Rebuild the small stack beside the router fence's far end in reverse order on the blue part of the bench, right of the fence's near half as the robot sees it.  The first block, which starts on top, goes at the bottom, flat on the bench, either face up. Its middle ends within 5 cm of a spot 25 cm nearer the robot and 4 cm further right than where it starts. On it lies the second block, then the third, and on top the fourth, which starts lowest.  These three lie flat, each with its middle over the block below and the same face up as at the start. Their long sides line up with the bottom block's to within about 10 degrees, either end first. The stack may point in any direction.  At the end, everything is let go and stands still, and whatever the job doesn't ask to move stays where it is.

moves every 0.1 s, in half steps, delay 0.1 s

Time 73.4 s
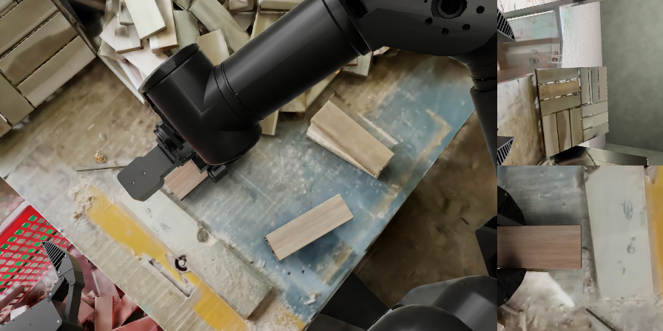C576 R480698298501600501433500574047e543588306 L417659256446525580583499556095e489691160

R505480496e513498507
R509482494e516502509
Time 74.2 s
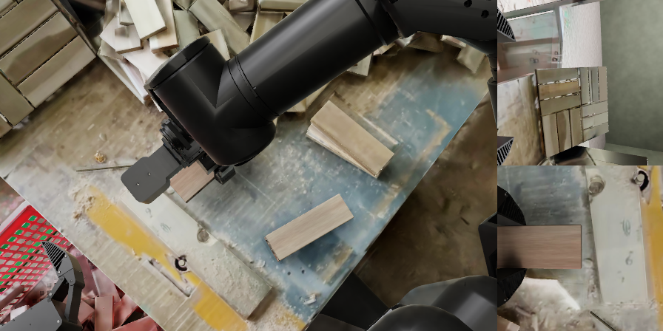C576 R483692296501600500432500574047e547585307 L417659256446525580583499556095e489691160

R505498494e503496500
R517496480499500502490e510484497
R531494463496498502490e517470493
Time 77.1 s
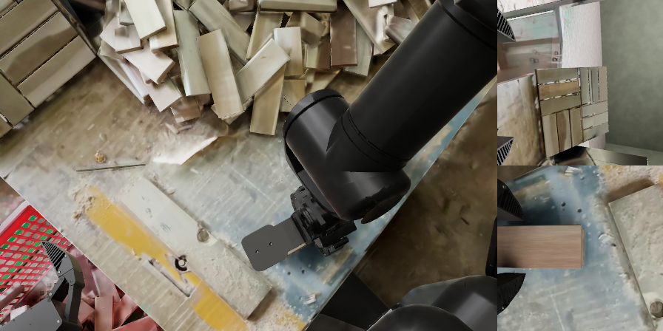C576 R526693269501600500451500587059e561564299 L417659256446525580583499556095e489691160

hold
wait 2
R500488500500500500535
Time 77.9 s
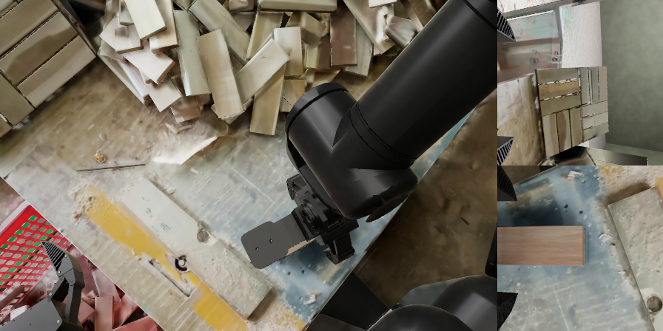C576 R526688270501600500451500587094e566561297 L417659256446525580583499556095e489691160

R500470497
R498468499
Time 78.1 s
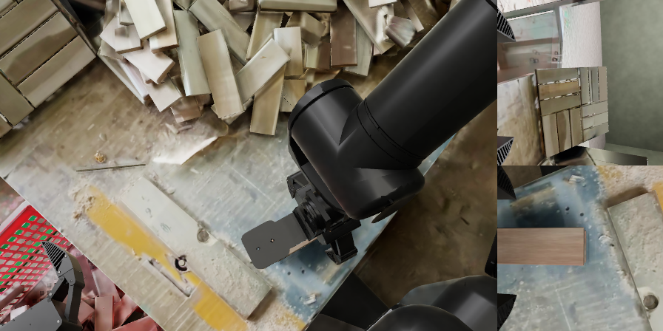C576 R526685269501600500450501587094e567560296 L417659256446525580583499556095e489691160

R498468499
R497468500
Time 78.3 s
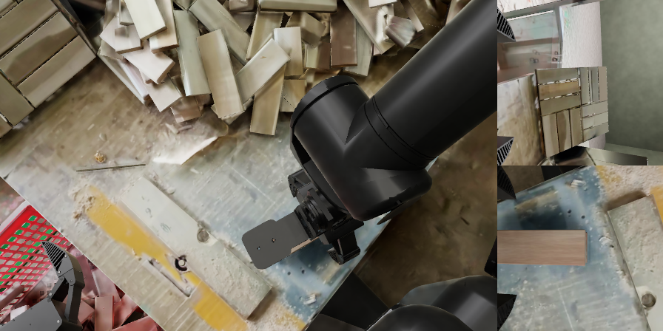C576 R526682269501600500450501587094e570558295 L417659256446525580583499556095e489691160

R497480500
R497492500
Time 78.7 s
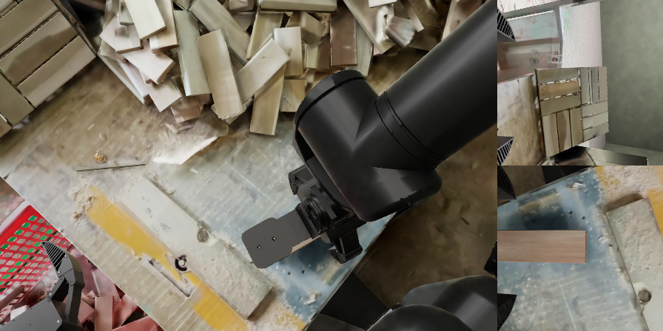C576 R526679270500600500450500587094e572557294 L417659256446525580583499556095e489691160

hold
hold
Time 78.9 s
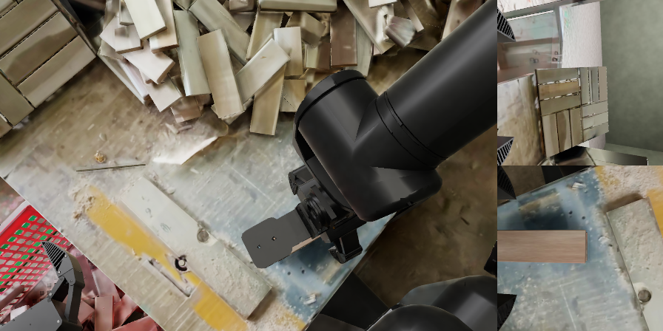C576 R526679270500600500450500587094e572557294 L417659256446525580583499556095e489691160

hold
hold
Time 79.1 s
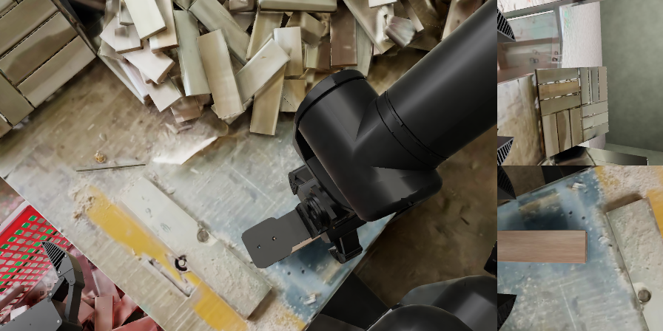C576 R526679270500600500450500587094e572557294 L417659256446525580583499556095e489691160

hold
hold
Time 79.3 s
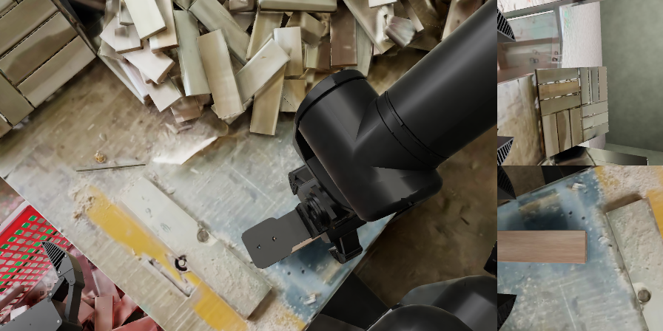C576 R526679269500600500450500587094e572557294 L417659256446525580583499556095e489691160

hold
hold
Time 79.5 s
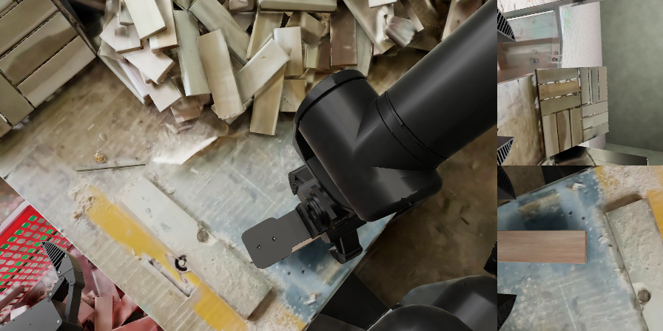C576 R526679269500600500450500587094e572557294 L417659256446525580583499556095e489691160

hold
hold
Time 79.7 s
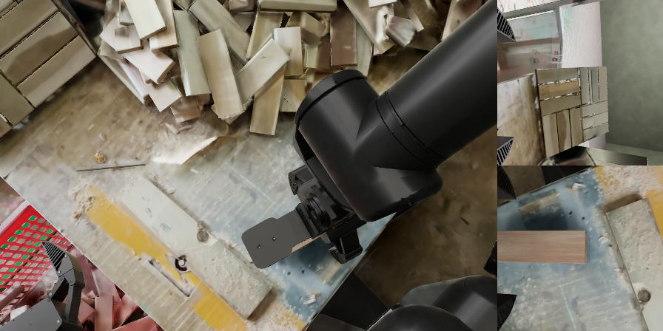C576 R526679269500600500450500587094e572557294 L417659256446525580583499556095e489691160

done
